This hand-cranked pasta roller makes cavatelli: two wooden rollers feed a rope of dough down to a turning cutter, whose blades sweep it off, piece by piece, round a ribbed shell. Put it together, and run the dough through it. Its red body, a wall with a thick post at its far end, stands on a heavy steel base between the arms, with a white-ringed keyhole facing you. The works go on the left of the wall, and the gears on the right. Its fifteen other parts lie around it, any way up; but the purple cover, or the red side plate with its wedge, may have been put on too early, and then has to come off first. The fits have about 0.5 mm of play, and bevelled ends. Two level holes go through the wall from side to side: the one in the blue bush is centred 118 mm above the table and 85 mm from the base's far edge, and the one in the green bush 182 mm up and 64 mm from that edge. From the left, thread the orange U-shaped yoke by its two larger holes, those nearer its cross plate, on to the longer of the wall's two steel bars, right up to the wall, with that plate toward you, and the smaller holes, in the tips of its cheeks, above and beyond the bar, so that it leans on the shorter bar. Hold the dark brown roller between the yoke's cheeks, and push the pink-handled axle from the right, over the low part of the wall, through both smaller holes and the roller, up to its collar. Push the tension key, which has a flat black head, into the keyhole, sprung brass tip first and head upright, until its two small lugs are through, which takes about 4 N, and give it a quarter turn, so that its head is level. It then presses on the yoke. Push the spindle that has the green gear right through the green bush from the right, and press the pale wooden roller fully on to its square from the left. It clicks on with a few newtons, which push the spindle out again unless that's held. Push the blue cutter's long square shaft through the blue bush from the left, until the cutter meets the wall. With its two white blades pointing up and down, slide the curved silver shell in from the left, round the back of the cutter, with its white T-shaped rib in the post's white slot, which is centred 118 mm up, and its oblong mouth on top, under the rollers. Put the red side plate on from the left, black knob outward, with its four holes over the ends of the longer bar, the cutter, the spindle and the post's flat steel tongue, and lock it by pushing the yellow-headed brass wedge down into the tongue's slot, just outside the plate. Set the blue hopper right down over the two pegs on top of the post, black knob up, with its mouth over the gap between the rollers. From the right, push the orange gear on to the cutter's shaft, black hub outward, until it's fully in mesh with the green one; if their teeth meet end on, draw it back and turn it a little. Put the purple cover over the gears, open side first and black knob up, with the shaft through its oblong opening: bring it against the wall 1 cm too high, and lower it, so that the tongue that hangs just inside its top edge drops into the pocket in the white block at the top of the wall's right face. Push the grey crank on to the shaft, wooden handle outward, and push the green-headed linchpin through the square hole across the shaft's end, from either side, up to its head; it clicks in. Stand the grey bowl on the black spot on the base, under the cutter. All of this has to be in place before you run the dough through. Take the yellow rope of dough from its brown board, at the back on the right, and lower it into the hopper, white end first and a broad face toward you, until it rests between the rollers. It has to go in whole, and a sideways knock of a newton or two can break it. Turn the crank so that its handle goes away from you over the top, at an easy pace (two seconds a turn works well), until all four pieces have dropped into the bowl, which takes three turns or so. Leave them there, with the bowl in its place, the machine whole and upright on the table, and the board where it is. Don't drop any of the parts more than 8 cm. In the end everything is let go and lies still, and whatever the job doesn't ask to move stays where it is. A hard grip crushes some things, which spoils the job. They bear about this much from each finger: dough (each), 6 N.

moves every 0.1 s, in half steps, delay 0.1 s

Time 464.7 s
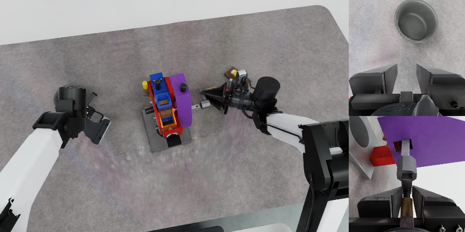C568 R518665338403509523495402517015 L420671320470584545555477580029

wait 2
R497500497
R493500494502502499490
R491500493
R490498496
R488494498
R488496496
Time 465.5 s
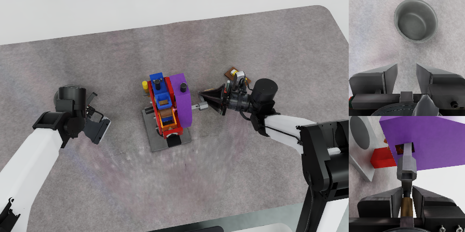C568 R516665337403509524494402517015 L420671320470584545555477580029

R490498498
R492498497
R496498500
hold
hold
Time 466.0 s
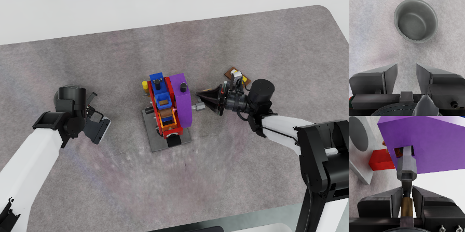C568 R514665336403509523494401516015 L420671320470584545555477580029

hold
R495498498
R488498496
R481498495
R478498494
R481498495
R490498498
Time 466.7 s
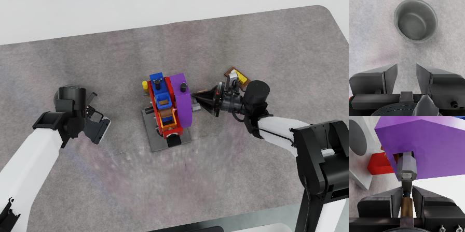C568 R510665335403510524494402517015 L420671320470584545555477580029

R493498499
R490498498
R488498496
R490498496
R492498497
